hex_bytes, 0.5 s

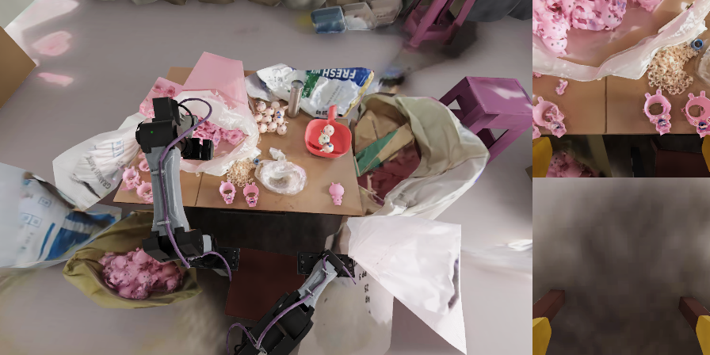R -5 1124 -114, -2 98 -19, -100 0 8, 89. L -228 618 440, 1 88 47, 100 1 -5, 93. Camera 1336, 1 87 49, 100 -2 0

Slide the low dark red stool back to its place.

8647F85A97F97217F5094800800800800800800000
